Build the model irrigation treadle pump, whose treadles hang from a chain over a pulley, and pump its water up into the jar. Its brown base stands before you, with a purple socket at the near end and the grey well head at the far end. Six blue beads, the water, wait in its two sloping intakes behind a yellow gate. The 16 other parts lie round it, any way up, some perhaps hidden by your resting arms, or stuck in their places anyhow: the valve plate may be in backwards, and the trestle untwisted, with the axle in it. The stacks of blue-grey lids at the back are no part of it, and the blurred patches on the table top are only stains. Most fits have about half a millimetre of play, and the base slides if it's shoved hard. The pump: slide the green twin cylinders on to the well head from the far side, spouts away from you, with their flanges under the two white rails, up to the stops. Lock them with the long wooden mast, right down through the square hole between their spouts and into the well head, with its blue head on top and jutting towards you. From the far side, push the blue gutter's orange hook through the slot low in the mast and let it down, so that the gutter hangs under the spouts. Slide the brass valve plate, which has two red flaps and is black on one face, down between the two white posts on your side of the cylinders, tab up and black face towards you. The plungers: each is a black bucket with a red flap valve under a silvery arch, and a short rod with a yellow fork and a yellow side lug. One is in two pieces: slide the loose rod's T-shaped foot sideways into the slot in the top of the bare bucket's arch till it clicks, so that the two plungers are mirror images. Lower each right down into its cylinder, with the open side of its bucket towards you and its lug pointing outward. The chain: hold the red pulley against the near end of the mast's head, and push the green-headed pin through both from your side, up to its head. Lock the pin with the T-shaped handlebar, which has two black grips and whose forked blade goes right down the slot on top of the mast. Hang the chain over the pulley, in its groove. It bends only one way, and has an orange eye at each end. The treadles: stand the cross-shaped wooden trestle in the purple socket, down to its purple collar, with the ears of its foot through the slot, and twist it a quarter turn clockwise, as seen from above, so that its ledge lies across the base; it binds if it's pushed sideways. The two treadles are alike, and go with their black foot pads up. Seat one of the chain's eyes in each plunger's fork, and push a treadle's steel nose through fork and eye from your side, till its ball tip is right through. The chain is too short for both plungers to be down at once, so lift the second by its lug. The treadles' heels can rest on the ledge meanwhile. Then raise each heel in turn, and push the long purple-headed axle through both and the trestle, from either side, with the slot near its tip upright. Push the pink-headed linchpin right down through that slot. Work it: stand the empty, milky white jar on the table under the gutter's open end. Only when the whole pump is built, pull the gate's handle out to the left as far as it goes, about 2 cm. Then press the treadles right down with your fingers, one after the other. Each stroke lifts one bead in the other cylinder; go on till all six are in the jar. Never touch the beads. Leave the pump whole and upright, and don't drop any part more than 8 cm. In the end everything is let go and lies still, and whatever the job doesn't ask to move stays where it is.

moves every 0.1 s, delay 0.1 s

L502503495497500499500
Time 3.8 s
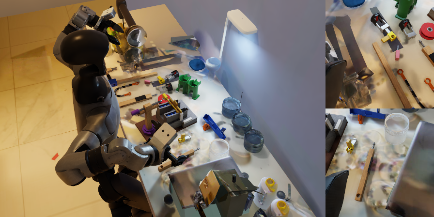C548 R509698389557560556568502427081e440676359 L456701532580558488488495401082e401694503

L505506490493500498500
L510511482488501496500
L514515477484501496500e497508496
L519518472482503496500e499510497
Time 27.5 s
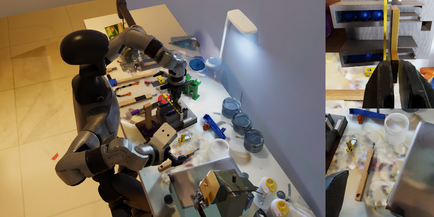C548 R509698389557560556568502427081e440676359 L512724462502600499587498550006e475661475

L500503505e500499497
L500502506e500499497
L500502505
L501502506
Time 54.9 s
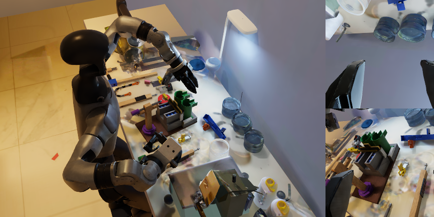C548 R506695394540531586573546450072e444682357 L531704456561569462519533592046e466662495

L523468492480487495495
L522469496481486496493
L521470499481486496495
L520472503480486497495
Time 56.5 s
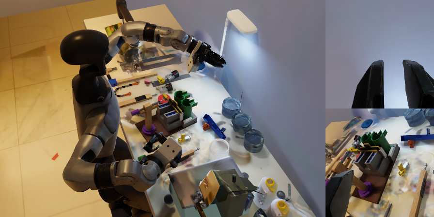C548 R506695394540531586573546450072e444682357 L553680464586538467470591529015e470667494

L505505519482487508495
L504509519482488508500
L503511519482488509500
L502512520482488509500
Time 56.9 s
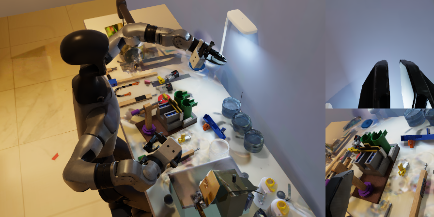C548 R506695394540531586573546450072e444682357 L555684469587541472458591504010e471670495

L501513520482488509500
L500515518482489510490
L499516517482490510490
L498518516481490510500
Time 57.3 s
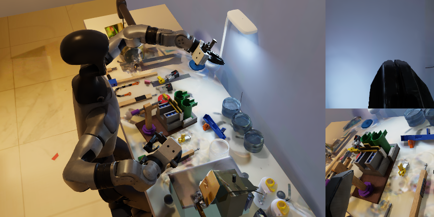C548 R506695394540531586573546450072e444682357 L555690476585546474449583478000e471673496

L497519515482490510500
L495520514482490511500
L494521513482491511500
L493523511482491511500
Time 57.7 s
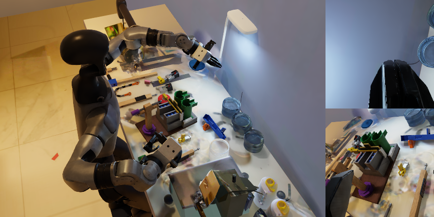C548 R506695394540531586573546450072e444682357 L554698480582551474443569455000e471676498

L493523509482492511500
L492522507482492511500
L491522506481492511500
L490523505481493511500
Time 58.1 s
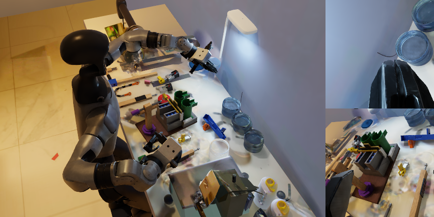C548 R506695394540531586573546450072e444682357 L552707483577556470440548436000e471681500

L490523504481493511500
L489523502482494511500
L489522500481494511500
L488522498481494511500
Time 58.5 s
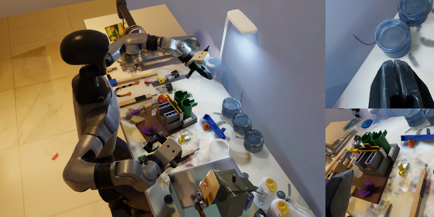C548 R506695394540531586573546450072e444682357 L548717484571560464441523422000e470685501

L488521497481495511500
L487521496481495511500
L487520496481495510500
L486519493480496510500
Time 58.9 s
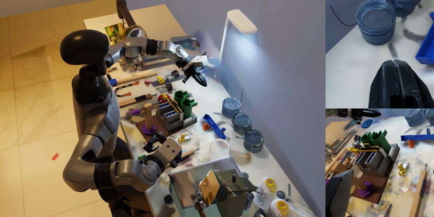C548 R506695394540531586573546450072e444682357 L543727483566560455446496416000e469690502

L487518493480495510500
L487517493480495510500
L487517491480496510500
L487515490480497509500
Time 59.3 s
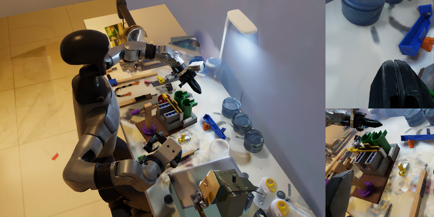C548 R506695394540531586573546450072e444682357 L538735481562557446454469416000e467695503

L488513491482497508500
L491508493486497506500
L493506494489498504500
L494505494490499504500
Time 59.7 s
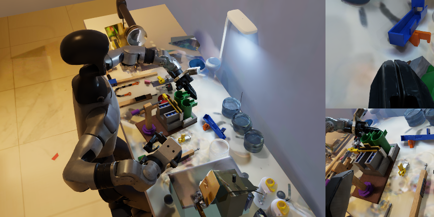C548 R506695394540531586573546450072e444682357 L535740479559551438462450422000e466700503

L494507494491500504500
L493508495493500504500
L494508496495500503500
L493509496496500504500
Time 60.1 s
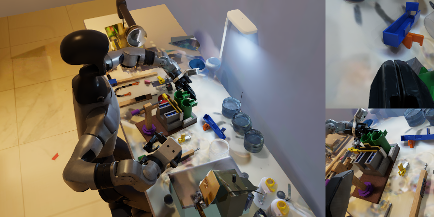C548 R506695394540531586573546450072e444682357 L534740478560546434465441427000e466701503

L492510496496500504500
L492512494496500505500
L491513493495501505500
L491512494497502505500
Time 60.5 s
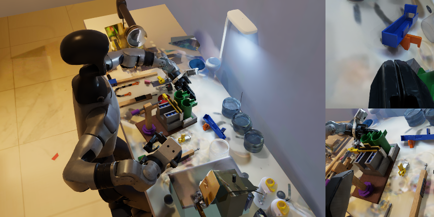C548 R506695394540531586573546450072e444682357 L534741478561543433467437430000e465702503

L491512494499502505500
L492512495500502504500
L493511495500502504500
L493511495501502504500
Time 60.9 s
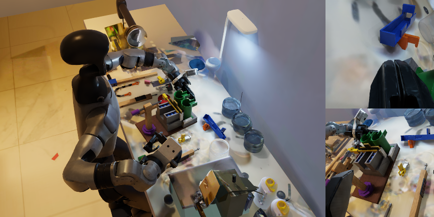C548 R506695394540531586573546450072e444682357 L533741478561541432468435432000e465703502

L493511495501502504500
L493511495501502504500
L493511494501502504500
L493511495501502504500
L492511494501502504500e499503500
L492511494501503504500e498504500
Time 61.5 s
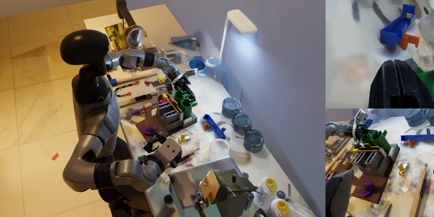C548 R506695394540531586573546450072e444682357 L533741478561541432468435432000e465703502

L492510494501503504500e498504500
L492510495501503503500e498503500
L493510494501502503500
L493510494501502503500
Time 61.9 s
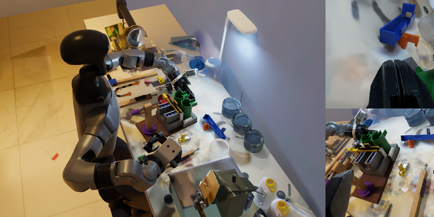C548 R506695394540531586573546450072e444682357 L533741478560541432468434432000e465703502

L493511495501502504500
L492511494501503503500
L492511494501503503500
L493511494501502503500
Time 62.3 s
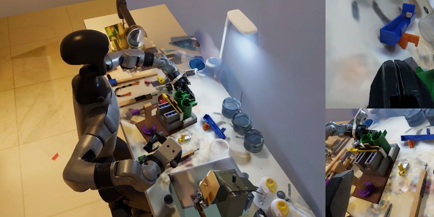C548 R506695394540531586573546450072e444682357 L533741478561541432468435432000e465703502

L493511494501502504500
L493511494501502504500
L492511494501503504500
L492511494501503504500
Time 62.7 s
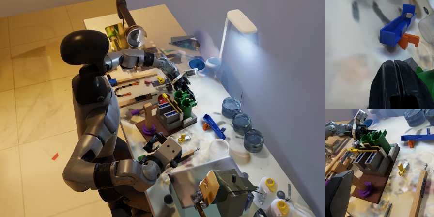C548 R506695394540531586573546450072e444682357 L533741478561541432468435432000e465703503

L492511494501503504500
L493511494501502504500
L493511494501502504500
L493510494501502504500
L493510494501503504500
L493510494501503503500
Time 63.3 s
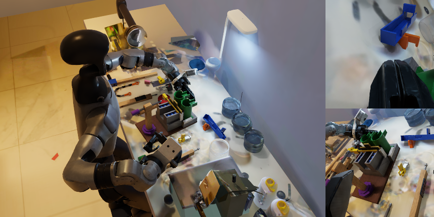C548 R506695394540531586573546450072e444682357 L533741478561542432468434431000e465703503

L493510494501503503500
L494510494501502503500
L493510494501502503500
L491510493501502503500
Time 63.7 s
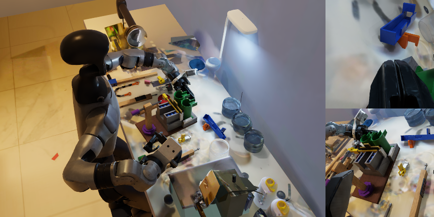C548 R506695394540531586573546450072e444682357 L533741478561542432468434432000e465703503

L489510492501502503500
L487511491501502503500
L487510489501503503500
L491506489500503502500
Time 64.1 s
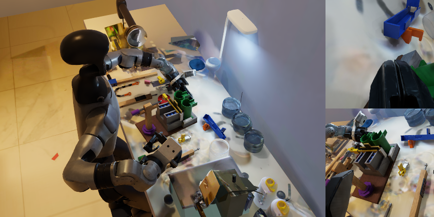C548 R506695394540531586573546450072e444682357 L531744477560544433470435430000e463704504

L494499493
L494498495
L494498495
L494498495e492506503
